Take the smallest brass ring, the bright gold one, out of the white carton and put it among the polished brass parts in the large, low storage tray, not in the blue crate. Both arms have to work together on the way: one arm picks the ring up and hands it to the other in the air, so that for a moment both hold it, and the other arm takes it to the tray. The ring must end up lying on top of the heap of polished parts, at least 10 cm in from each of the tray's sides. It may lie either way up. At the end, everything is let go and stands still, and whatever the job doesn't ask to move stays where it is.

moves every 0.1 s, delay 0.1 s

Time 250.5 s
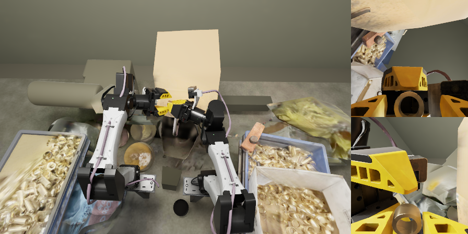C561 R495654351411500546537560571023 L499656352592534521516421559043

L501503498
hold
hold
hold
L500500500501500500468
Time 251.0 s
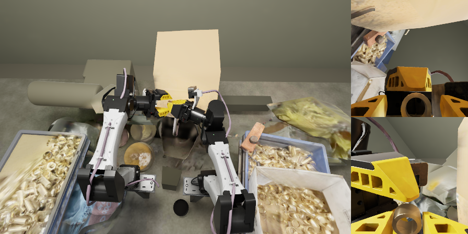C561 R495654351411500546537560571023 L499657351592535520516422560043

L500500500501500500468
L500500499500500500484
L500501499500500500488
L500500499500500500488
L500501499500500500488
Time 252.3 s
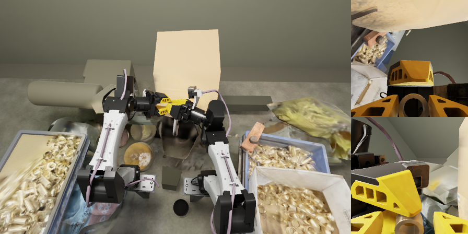C561 R495654351411500546537560571042 L499658351591535521516422560024

L500497501
L500497501
L490497504503496502490
L481498507504492504490
L468499508507486507490
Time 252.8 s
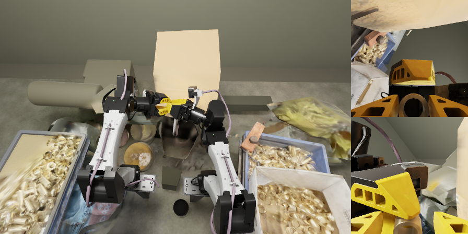C561 R495654351412500547537560571043 L498658351591535521516422560024

L458499510511482509490
L468499507509486508490
L467505505507486509490
L462511505506483511490
L469510504505486509490
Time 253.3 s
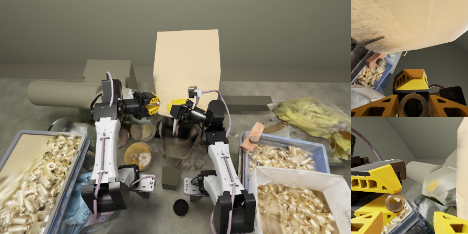C561 R495654351412500547537560571043 L486657352582540542513417555024

L467509502505486511490
L461511502504484512490
L468510502503487510490
L467511501503486512490
L461512500503484513490
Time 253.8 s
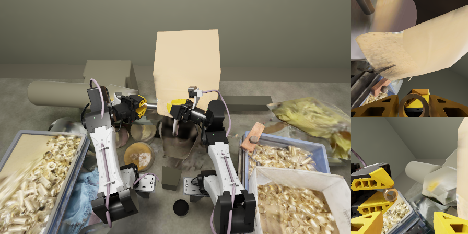C561 R495654351412500547537560571043 L473659352567546559514415551024

L468511500502486510490
L466511499501486512490
L461512498500485513490
L466511498500487511490
L464512497500487513490
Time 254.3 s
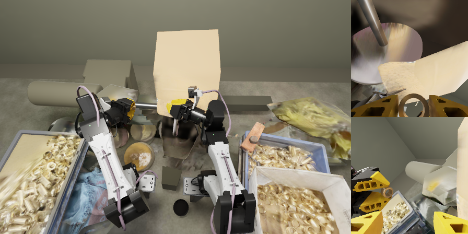C561 R495654351411500547537560571043 L460662351547552571516416552024

L460513495499485514490
L465512496499487512490
L463513494498487513490
L459514492497486514490
L464513493496487512490
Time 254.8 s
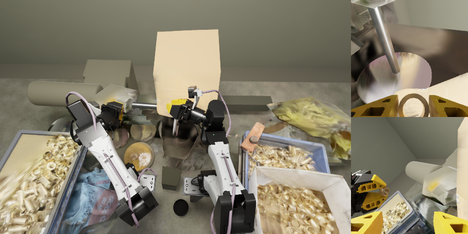C561 R495654351411500547537560571043 L445665349524558578520419555024

L463513490495487512490
L459514488495486513490
L462514488495486512490
L461515486494487512490
L458514484494486513490
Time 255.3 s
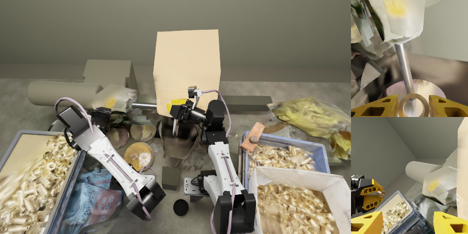C561 R495654351411500547537560571043 L433669345505563577521424561024

L459513485494487512490
L459514483493487512490
L457514481492486511490
L456516480491486510490
L456517478490487510490
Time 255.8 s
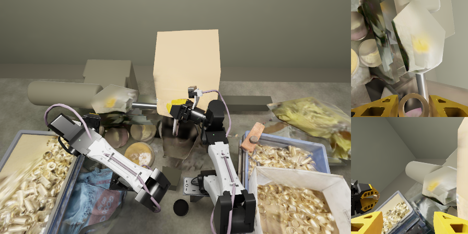C561 R495654351411500547537560571043 L419672339482567572521431569024

L456518476489487509490
L456519474489487509490
L468515481491490506490
L469516479491491505490
L465514477491490506490
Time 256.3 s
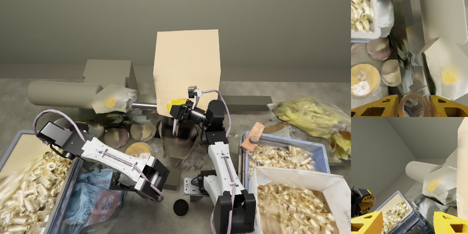C561 R495654351411500547537560571043 L404677331466571561517440578024

L459517472489488506490
L469516477491491504490
L470516476490491504490
L467516474490491504490
L461518469489489504490
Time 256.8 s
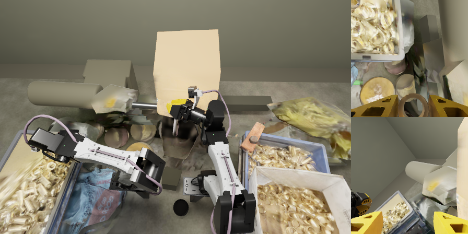C561 R495654351411500547537560571043 L392680323455573551512449585024

L471516474491491502490
L472515474490492502490
L469515472490492503490
L463517467489491503490
L472514473491492502490
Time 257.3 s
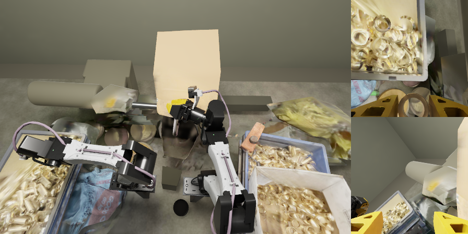C561 R495654351411500547537560571043 L380685315447575539506457590024

L473513472490493502490
L469511471490493503490
L463514466489492503490
L471509472491493502490
L470506472491493503490
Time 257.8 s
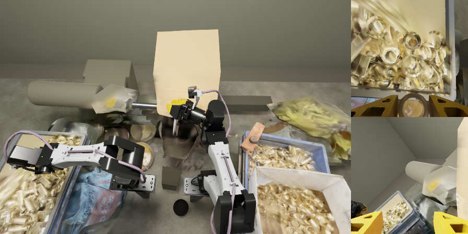C561 R495654351411500547537560570043 L370692305445579527500467594024

L464503470491493504490
L459505466490493505490
L469504472491494503490
L470506472491494503490
L465506470491494504490
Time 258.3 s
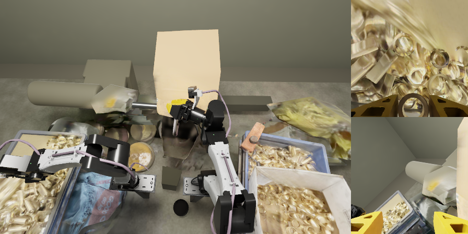C561 R495654351411500547537560570043 L360698297442580517496476597024

L460509465490493503490
L470508471491494502490
L470508471491495502490
L467509469491495503490
L462513465490494502490
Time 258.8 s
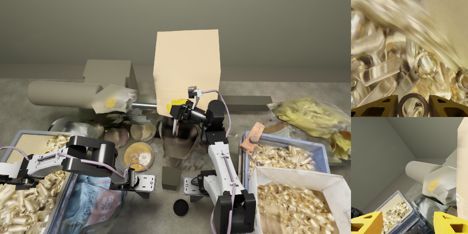C561 R495654351411500547537560570043 L350703289441580509493484598024

L472511471492495501490
L472513472492495501490
L469515471492495502490
L465521468491495502490
L475518472493495501490
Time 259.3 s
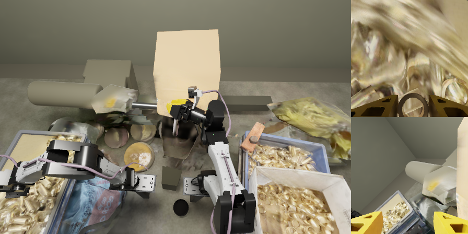C561 R495654351411500547537560570043 L339710281440580501491492599024

L479518475494495501490
L480516477495495502490
L479517478496495501490
L484519479496495500490
L485515481496496501490
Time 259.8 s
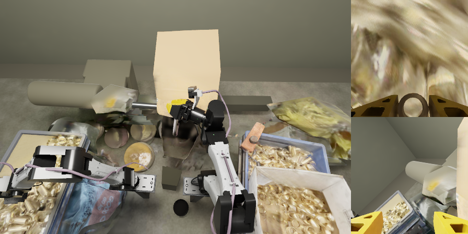C561 R495654351411500547537560570043 L333720276441581496489496599024

L486510482496496501490
L487506483497496501490
L489505484497496502490
L491506485498496502490
L493508486498496501490
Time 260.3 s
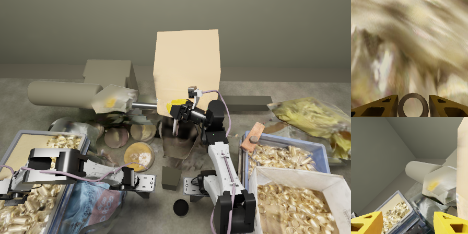C561 R495654351411500547537560570043 L331723274441580495489498599024

L495509486498496500490
L496510486498496500490
L496510487498496500490
L498510487498496500490
L499510487498496499490
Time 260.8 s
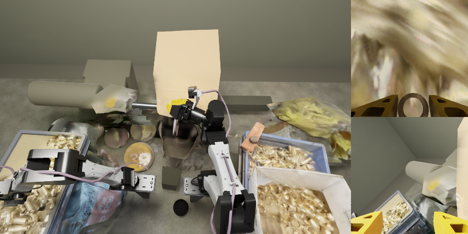C561 R495654351411500547537560570043 L329724274439579495489498599024

L500509487498496499490
L501509487498496498490
L501510487498496498490
L501509487498496498490
L500508489498497499490
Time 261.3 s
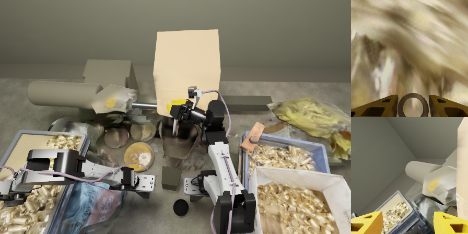C561 R495654351411500547537560570043 L329725274439579494488498599024

L501508491499497498490
L501508492499497498490
L502508493499498498490
L502507494
L503507496
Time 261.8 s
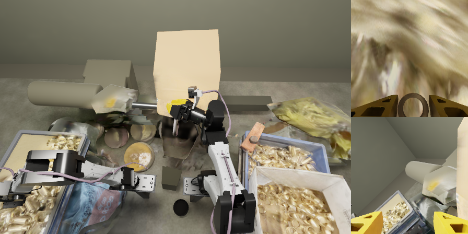C561 R495654351411500547537560570043 L328725272439579493487499599024

L503507497
L503507498
L503503498500499498520
L504500498500499498520
L503498499500499499514
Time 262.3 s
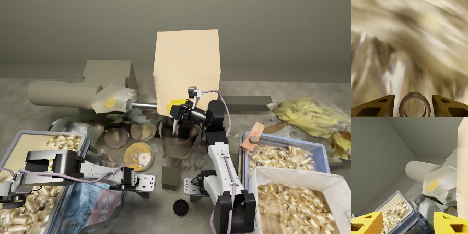C561 R495654351411500547537560570043 L328725271439579492486499599036

L503498500
L505488501
L507477501
L509460502
L510443503
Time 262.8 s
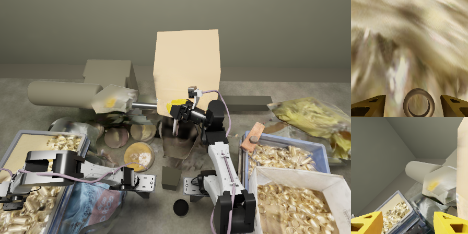C561 R495654351411500547537560570043 L331725270443582491485500599043

L505428505501501506500
L493429507501502511500
L489419507500502515500
L491435508501503513500
L492448508501503511500
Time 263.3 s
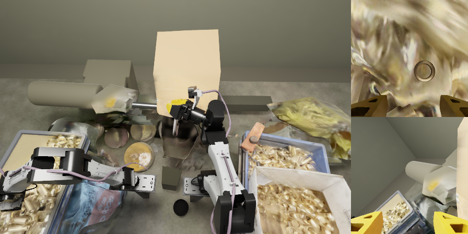C561 R495654351411500547537560570043 L336715270449585490483501599043

L491457508501503511500
L492462509501503510500
L492462509501503510500
L492462509501503510500
L493464509501503509500
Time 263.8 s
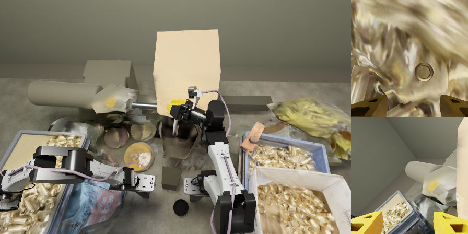C561 R495654351411500547537560570043 L336711269447584490483501598043

L494472508501503507500
L497486507501502504500
L500499506
L501504504
L501504504
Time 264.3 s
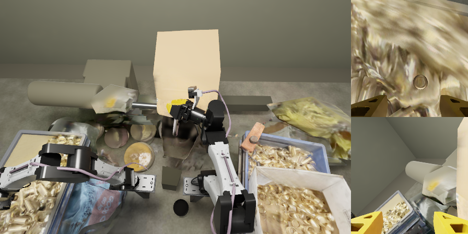C561 R495654351411500547537560570043 L334702270440579490483500599043

L501504503
L501504503
L501504502
L501504501
L501504500
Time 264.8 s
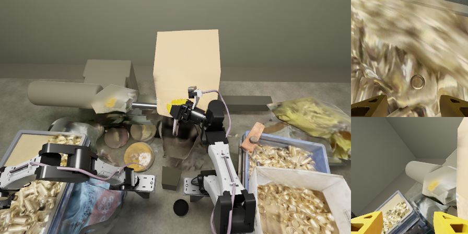C561 R495654351411500547537560570043 L334702270440579490484500599043

L501504500
L501504500
L501504500
L501503500
L501503500
L501503500
L501503499
L501502499
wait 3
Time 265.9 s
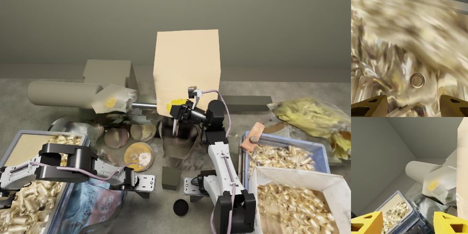C561 R495654351411500547537560570043 L334703271441580491484500599043

hold
hold
hold
hold
hold
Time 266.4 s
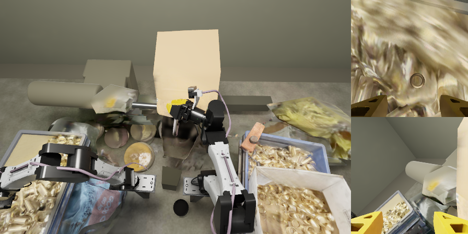C561 R495654351411500547537560570043 L334703271441580491484500599043

hold
hold
hold
hold
hold
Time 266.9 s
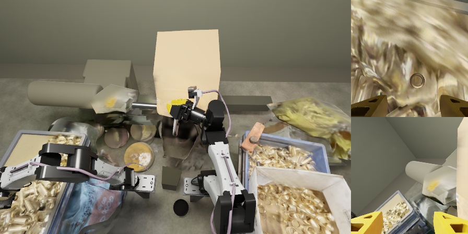C561 R495654351411500547537560570043 L334703271441580491484500599043

done
